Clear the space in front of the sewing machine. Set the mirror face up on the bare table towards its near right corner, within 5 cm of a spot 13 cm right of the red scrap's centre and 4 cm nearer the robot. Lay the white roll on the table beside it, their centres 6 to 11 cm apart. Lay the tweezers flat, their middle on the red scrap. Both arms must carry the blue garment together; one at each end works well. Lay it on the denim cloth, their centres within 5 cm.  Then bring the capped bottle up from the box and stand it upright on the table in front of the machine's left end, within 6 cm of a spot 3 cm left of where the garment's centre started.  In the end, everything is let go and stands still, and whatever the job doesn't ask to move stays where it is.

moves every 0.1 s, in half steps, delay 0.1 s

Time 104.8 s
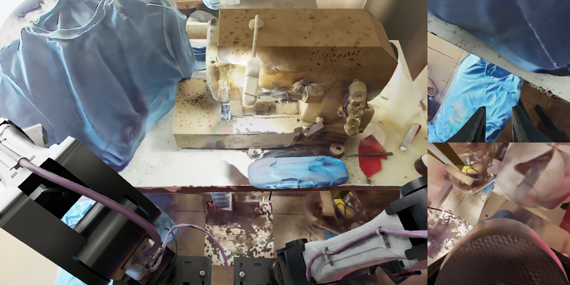C559 R604695289535590525554502416071 L408645320485594529588500547021

R524468508506498488490
R528466510506498486490
R530464510506498486490
R528468510506498486490
R522476510506498490490
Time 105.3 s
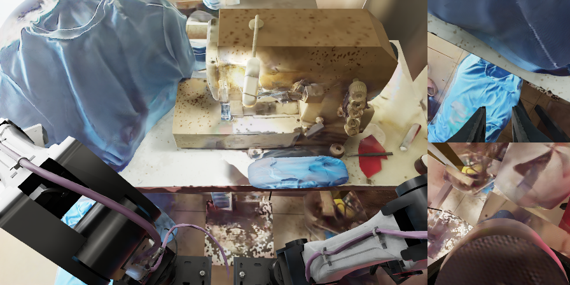C559 R605692289538589525554501416071 L408645320485594529588500547021

R514488508504498494490
R510494506
R510496504
R510496504
R510496502
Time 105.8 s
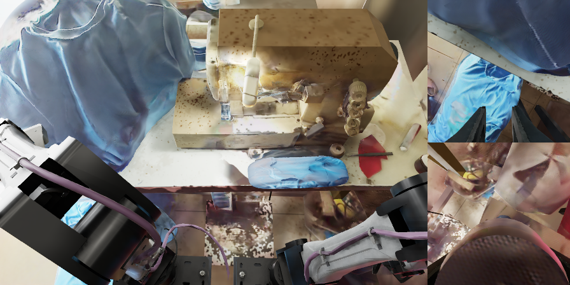C559 R605691290538588527555501416071 L408645319485594529588500547021

R510496502
R510496502
R508498500
R504498500
hold
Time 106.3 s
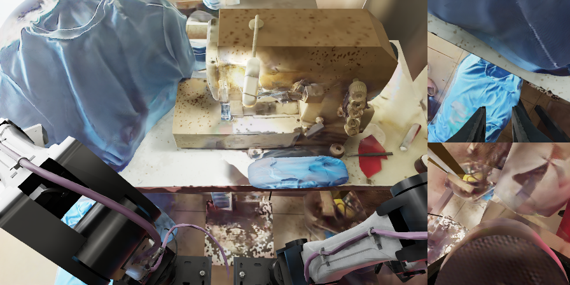C559 R607691290540588527555501416071 L408645319485594529588500547021

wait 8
R494488502
R492474502
R488448504500498502490
R482430508
R474420510500494504490
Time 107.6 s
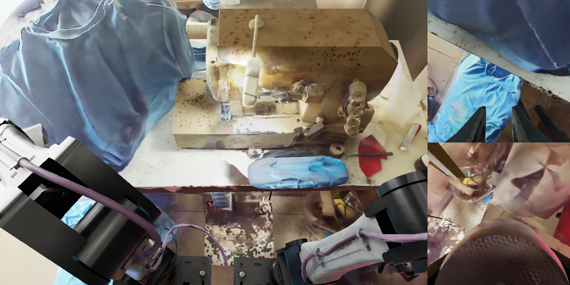C559 R607683291542586528555500417071 L408645319485594529588500547021

R468420511500494508490
R460418511498492510490
R452414515498492512490
R440410521498488512490
R430410523498484512490
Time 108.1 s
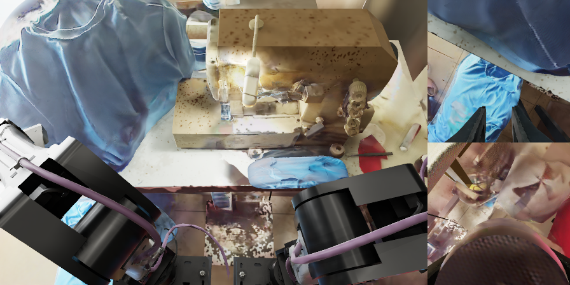C559 R603664294543585530559499420071 L408645319485594529588500547021

R414412529496480512490
R401414532496478514490
R387422540496472514490
R381428538494472514490
R388442530494476512490
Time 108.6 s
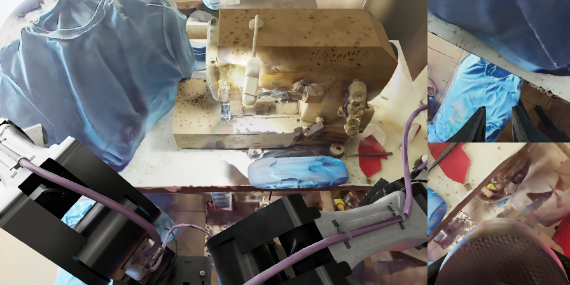C559 R589647302538585537572499430071 L408645319485594529588500547021

R400452518494480512490
R416462509492486510490
R422464505490484508490
R424462505492482504490
R438466501494486502490
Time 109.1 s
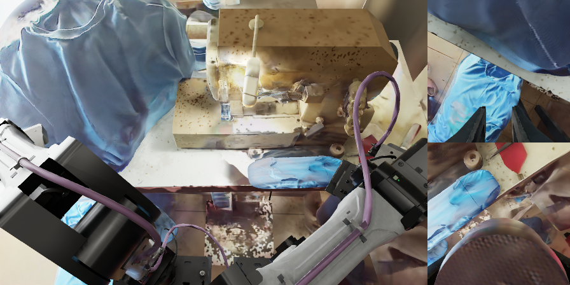C559 R568638309525587544586502449071 L408645319485594529588500547021

R438468499494484500490
R434470497494482500490
R452476495494488500490
R452478491494488500490
R452480491494488498490
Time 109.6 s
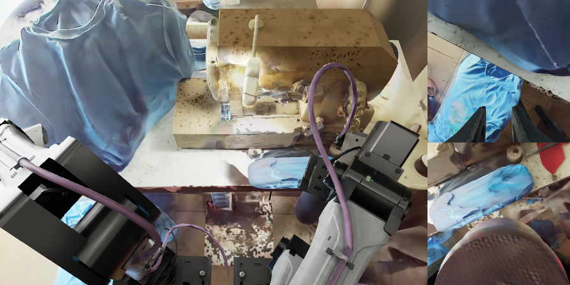C559 R554633310516587547593502463071 L408645319485594529588500547021

R446478493494484498490
R444478493498482498490
R454478491496488498490
R460482491496490496490
R464482493496492496490
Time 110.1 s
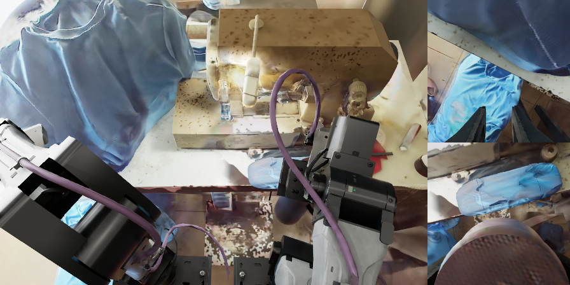C559 R541631310507587549598502482071 L408645319485594529588500547021

R470482496498494494490
R474480498500496494490
R478478500500498494490
R478478502502498492490
R478478504502498492490
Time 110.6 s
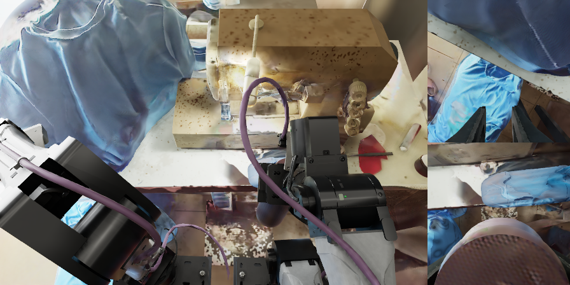C559 R530629309498587548600504498071 L408645319485594529588500547021

R476480506502496492490
R476480508502498492490
R474480510504496492490
R470478512504496492490
R462476515506494492490
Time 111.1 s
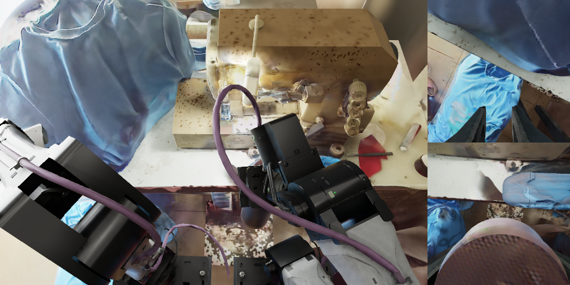C559 R519628308490588546599504513071 L408645319485594529588500547021

R454474519506490492490
R446470529508490492490
R439464539510490494490
R439460545514490494490
R437456557516492496490
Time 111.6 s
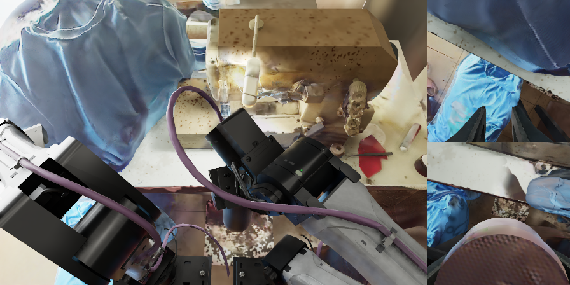C559 R506627309486591540596502529071 L408645319485594529588500547021

R439456565516494498490
R445456567516496498490
R443464573516498496490
R439470575514496496490
R443474571512496496490
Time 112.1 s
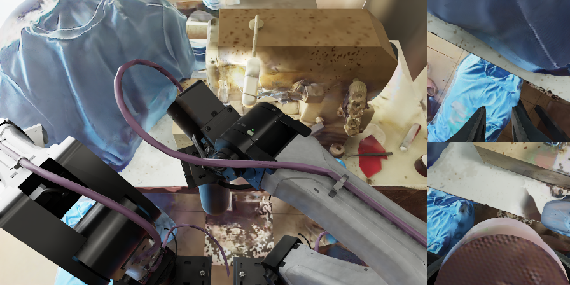C559 R493623318483590540594503534071 L408645319485594529588500547021

R443478577514498496490
R445480581514498498490
R449482579512500498490
R453488575512502498490
R461490567512502498490
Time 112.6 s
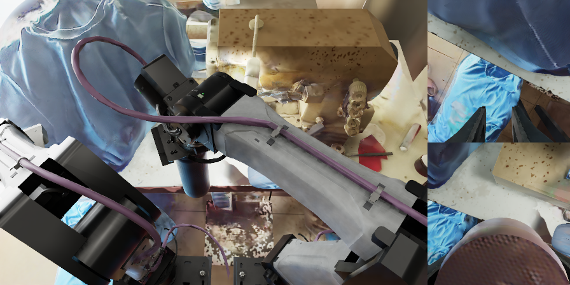C559 R481623329482590540593502537071 L408645319485594529588500547021

R471492562512504496490
R477492556512504496490
R489488544512504496490
R495492538512504496490
R501496532512504496490
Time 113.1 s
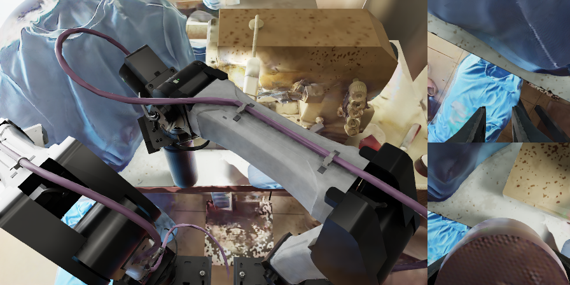C559 R476625334481590540593503537071 L408645319485594529588500547021

R501502532510504496490
R504508530510504496490
R506512528508504494490
R508518524508504494490
R510522520506504492490
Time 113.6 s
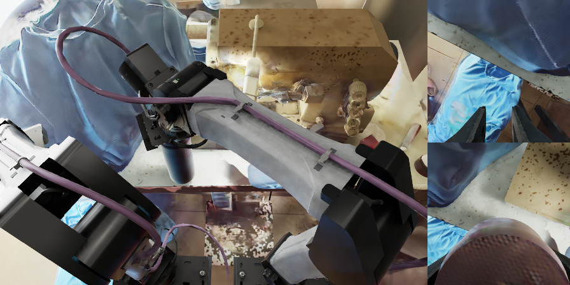C559 R475625336480588542593504537071 L408645319485594529588500547021

R510520518506504492490
R510512518506504492490
R510508520508504492490
R510506520508504492490
R512506518506504492490
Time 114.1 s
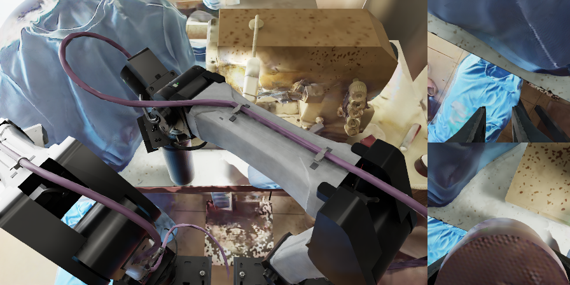C559 R474627336480589542593504537071 L408645319485594529588500547021

R512506518506504492490
R512506516506506492490
R512502514506504494490
R510500510504504496490
R506498506
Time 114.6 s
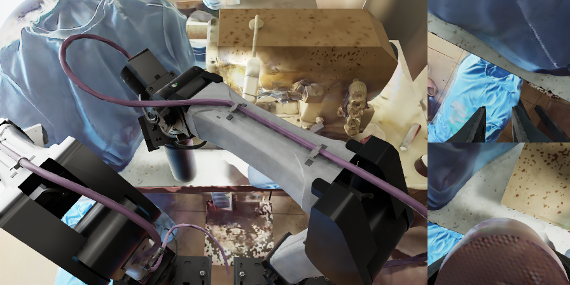C559 R475628338482588544593501536071 L408645319485594529588500547021

hold
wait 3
R498502498
R498506498
R498506500
R498508498
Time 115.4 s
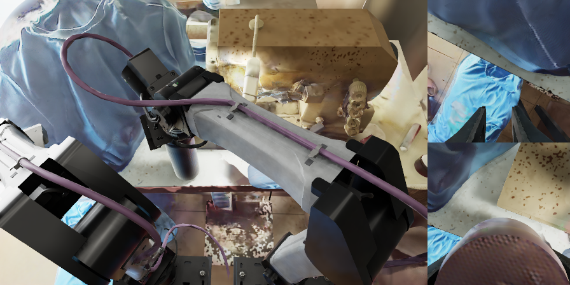C559 R476628339483588545593500535071 L408645319485594529588500547021

R500506498
R500506498
R500506498500500500518
R500506498500500500518
R500506496500500500516
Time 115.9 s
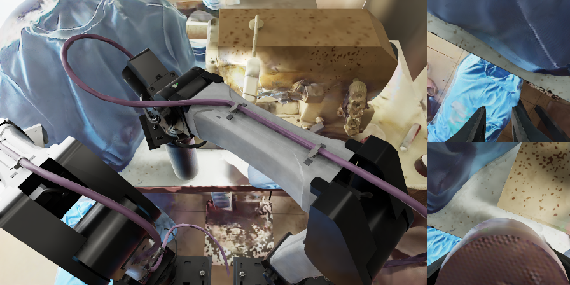C559 R475628340482587546594500535080 L408645319485594529588500547021

R508514486494498496500
R512518480490498492500
R512518480490498494500
R514500474490498494500
R514484470492500496500
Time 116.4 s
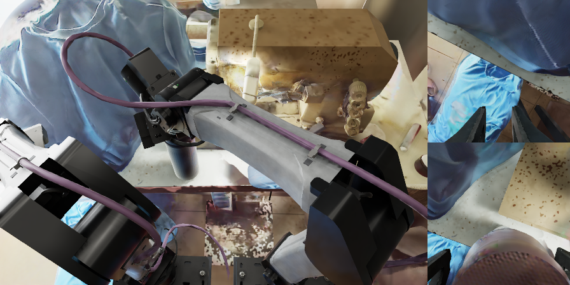C559 R475628340482586548594500535088 L408645319485594529588500547021

R517454460494500498500
R515428456
R513410452
R517410450
R521430454
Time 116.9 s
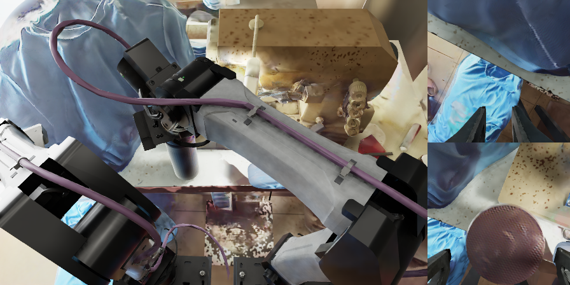C559 R478615333481586547593501536088 L408645319485594529588500547021

R521448458496502494500
R516472472494504494500
R512486482496504496500
R508494490
R504494494
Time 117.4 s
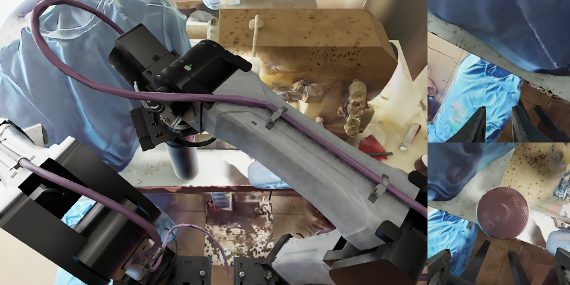C559 R480610329483587545593499536088 L408645319485594529588500547021

R500492496
R500492498
R498492498
R498492500
R498496500
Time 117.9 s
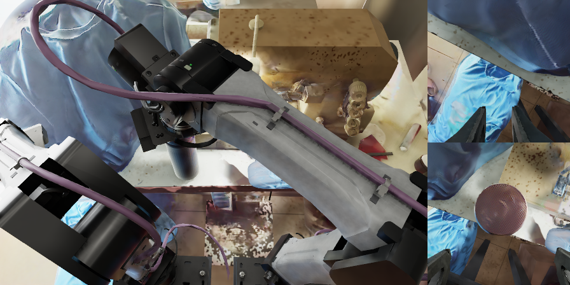C559 R480609328484588545594499535088 L408645319485594529588500547021

hold
hold
hold
hold
hold
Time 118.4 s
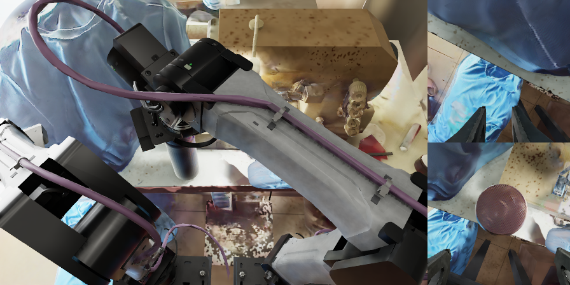C559 R480609328484587546594499535088 L408645319485594529588500547021

hold
hold
hold
hold
hold
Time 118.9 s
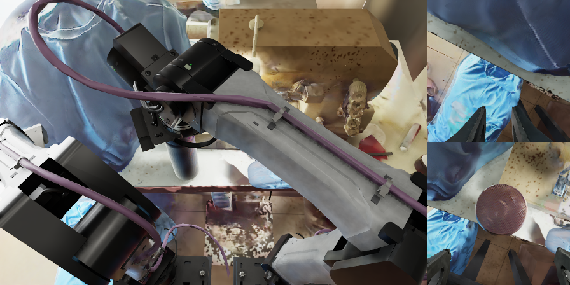C559 R480609328484587546594499535088 L408645319485594529588500547021

hold
hold
hold
hold
hold
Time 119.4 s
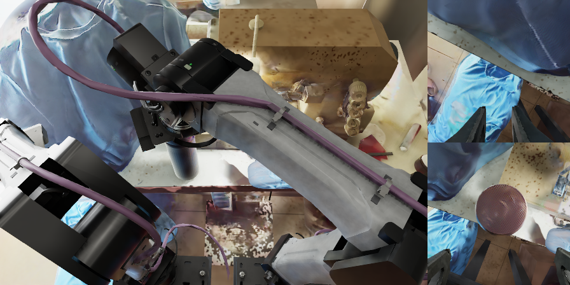C559 R480609328484587546594499535088 L408645319485594529588500547021

done
